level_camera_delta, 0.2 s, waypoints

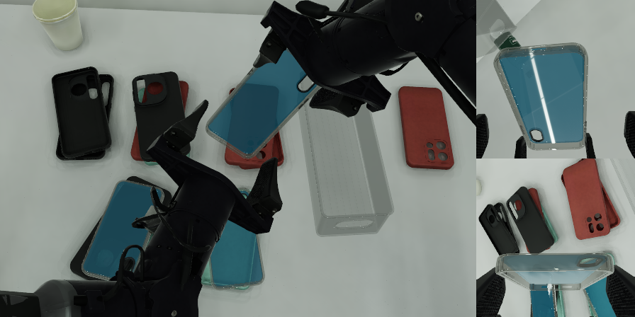R 60 433 359, -39 84 38, 80 51 -31, 74. L -5 478 300, 32 19 93, -75 -56 37, 99. Camera 691, 0 86 50, 100 0 0

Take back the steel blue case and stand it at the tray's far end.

R504501506502499497489 L498498497503528525501
